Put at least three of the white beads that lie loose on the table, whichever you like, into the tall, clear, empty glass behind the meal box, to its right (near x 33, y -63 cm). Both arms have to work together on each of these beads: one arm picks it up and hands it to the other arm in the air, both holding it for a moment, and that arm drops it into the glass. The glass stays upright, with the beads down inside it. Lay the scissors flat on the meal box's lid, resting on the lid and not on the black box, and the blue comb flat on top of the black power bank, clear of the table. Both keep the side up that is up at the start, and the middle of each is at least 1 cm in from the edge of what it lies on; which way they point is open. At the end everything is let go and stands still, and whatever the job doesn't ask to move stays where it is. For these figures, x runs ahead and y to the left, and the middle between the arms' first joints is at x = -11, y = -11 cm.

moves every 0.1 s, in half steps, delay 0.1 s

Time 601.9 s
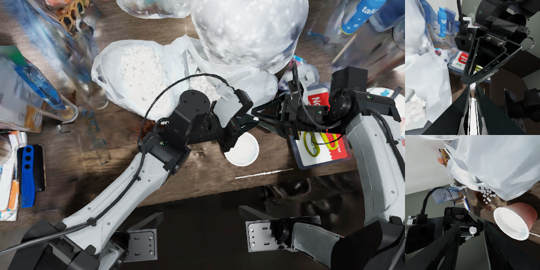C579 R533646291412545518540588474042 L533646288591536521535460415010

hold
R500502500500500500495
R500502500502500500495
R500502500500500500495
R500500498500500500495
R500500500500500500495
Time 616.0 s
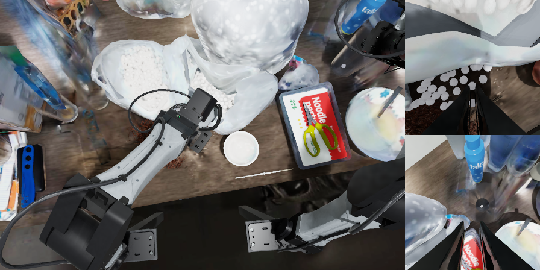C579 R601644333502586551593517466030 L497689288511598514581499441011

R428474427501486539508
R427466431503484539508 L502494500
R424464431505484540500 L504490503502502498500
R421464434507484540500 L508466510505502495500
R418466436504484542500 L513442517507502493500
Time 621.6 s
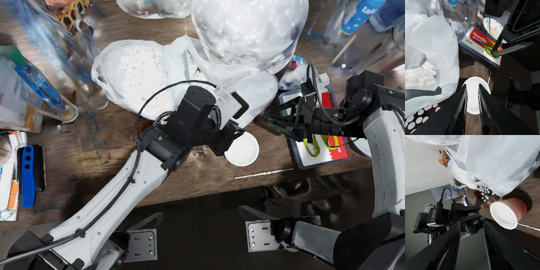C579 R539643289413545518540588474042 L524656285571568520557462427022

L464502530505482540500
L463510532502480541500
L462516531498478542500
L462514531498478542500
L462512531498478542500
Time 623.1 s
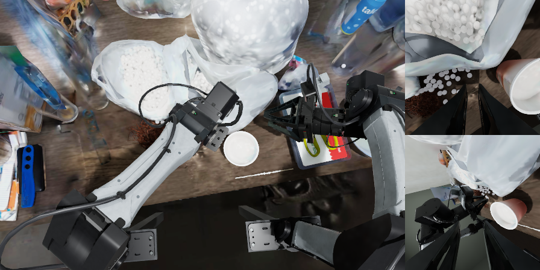C579 R539643289413545518540588475042 L506676287512598515585497447022

L491522502
L491520502
L491520502
L494520501
L493516503
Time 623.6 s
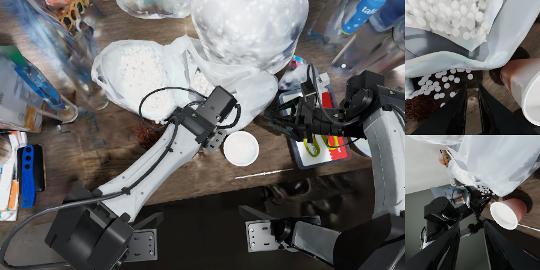C579 R539643289413545518540588475042 L506680287512598515585498447022

L493510503
L495506505
L495504505
L495504505
L495504505
L495502505
L495502505
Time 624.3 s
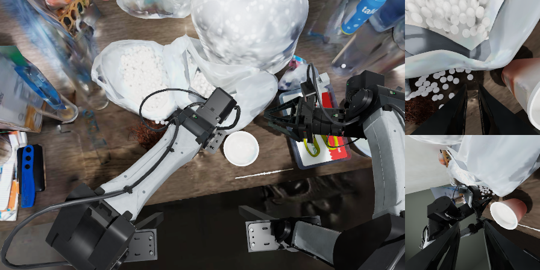C579 R539643289413545518540588475042 L506681287511598515585498447022

L495502505
L497502504
L497502504
L497502504
L497502504
L497502504
L497502504
hold
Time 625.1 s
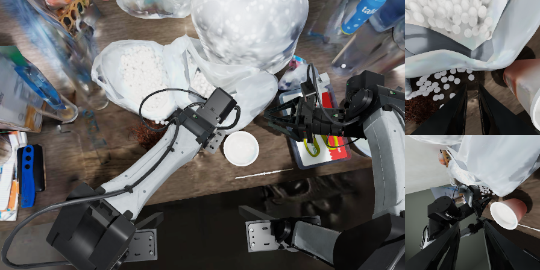C579 R539643289413545518540588475042 L505681287510598515585499448022

hold
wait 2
L500504502
L500508502
L500518500
L498524498
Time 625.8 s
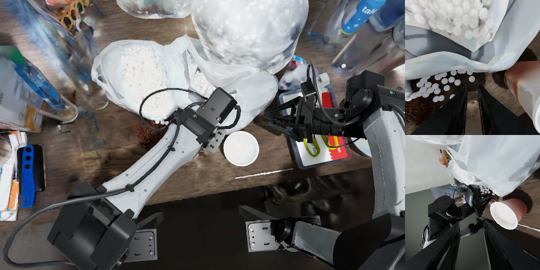C579 R539643289413545518540588475042 L506682288511598516585499448022

L498526498
L498522498
L498518498
L498518498
L498518498
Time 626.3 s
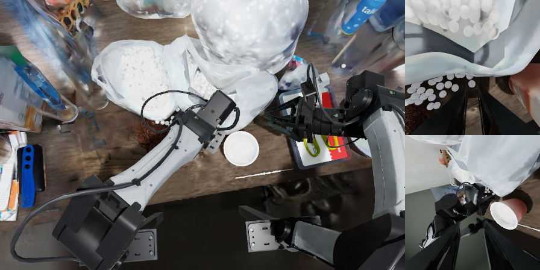C579 R539643289413545518540588475042 L506686288510598516585500448022

L498514498
L498508498
L498504498
hold
hold
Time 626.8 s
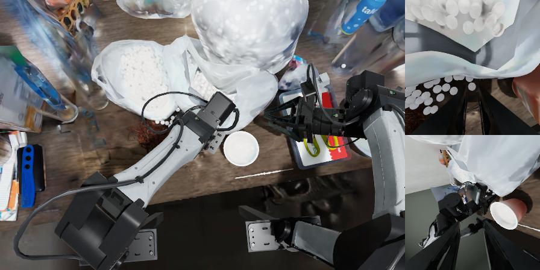C579 R539643289413545518540588475042 L506688288510598516585500448022

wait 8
L500500500498500500495
L500500500498500500495
L502500500500500500495
L502498500500500500495
L502498500500500500495
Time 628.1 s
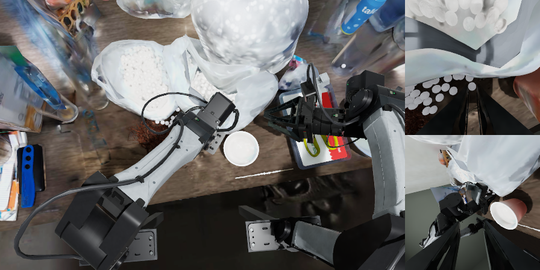C579 R539643289413545518540588475042 L505689287510598516586500448016

L502498500500500500495
L502498500500500500495
L502498500500500500495
L502498502500500500495
L500498502500500500495
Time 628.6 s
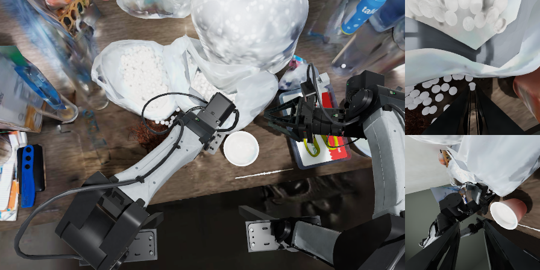C579 R539643289413545518540588475042 L505689287510598515585500448011

L500498502500500500495
L500498502500500500509
hold
L505486507502500498500
L508474512505500497500
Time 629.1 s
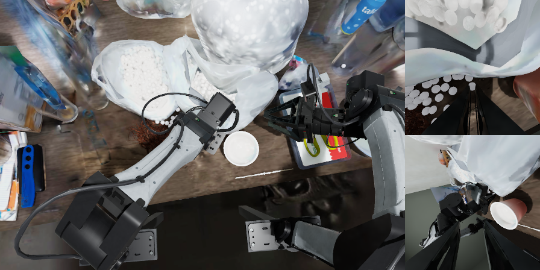C579 R539643289413545518540588475042 L505689287510598515585500448011

L512438514505502493500
L517402517506502489500
L527368521510506478500
L533344520516508468500
L542354514520514457500
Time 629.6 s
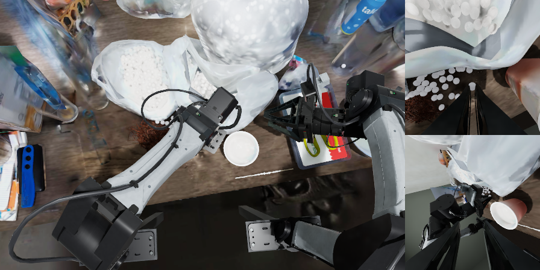C579 R539643289413545518540588475042 L505680287509599513585499448011

L547376511521518451500
L546410503520520449500
L540436491515522452500
L536446480513524454500
L538442483513526452500
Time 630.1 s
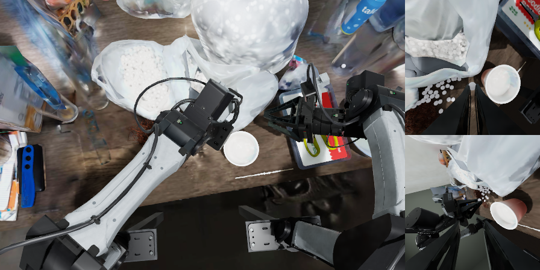C579 R539643289413545518540588475042 L514663289538589524578483439011

L539432485516526450500
L539428485516526448500
L540428481516526448500
L539430479514524450500
L537430478514524450500
